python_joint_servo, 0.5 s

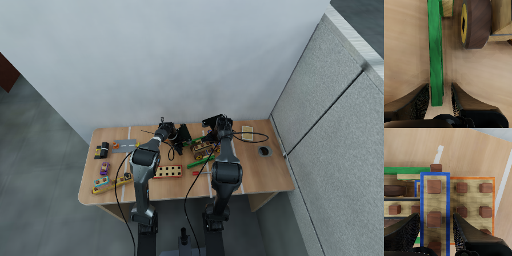R joints -9 97 -72 6 57 -28, 363 -182 115, 24 7 -97, 32 -95 1, 42. L joints -19 115 -76 -14 49 65, 378 4 22, 7 -23 -97, -95 -31 0, 29. Camera -173 -37 1026, 56 -3 -83, -4 -100 0
right.servo_j([-0.151, 1.694, -1.250, 0.099, 0.998, -0.496])
right.gripper.move(0.042)
left.servo_j([-0.324, 2.003, -1.328, -0.248, 0.863, 1.131])
left.gripper.move(0.029)

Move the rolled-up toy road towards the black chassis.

right.servo_j([-0.173, 1.525, -1.216, 0.083, 1.091, -0.403])
left.servo_j([-0.175, 1.775, -1.302, -0.195, 0.996, 0.854])
left.gripper.move(0.030)
